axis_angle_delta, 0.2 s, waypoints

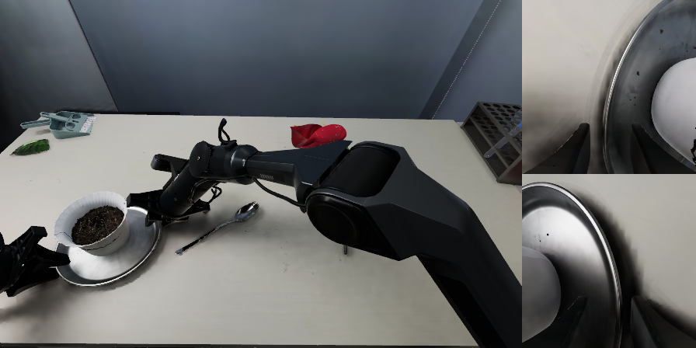R 309 211 21, 1 62 -78, 34 -74 -58, 28. L 202 369 21, 43 -40 -81, 51 -63 58, 28. Camera -12 -2 487, 70 -1 -71, 0 -100 2

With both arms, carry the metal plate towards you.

right position: 0.0 -2.2 2.6; rotation: -0.47 -0.41 0.78 1.4; gripper: 3.1
left position: -1.2 1.4 2.7; rotation: 0.48 -0.43 0.76 1.0; gripper: 3.0
